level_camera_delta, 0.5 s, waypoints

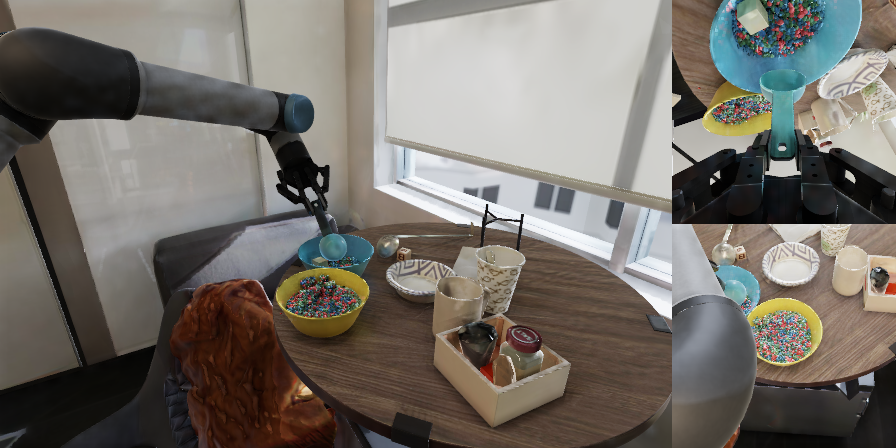R -54 282 800, 39 62 -69, 92 -25 29, 20. Camera 462, -1 38 92, 100 4 0

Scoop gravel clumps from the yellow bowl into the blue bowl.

R505478461522514506480
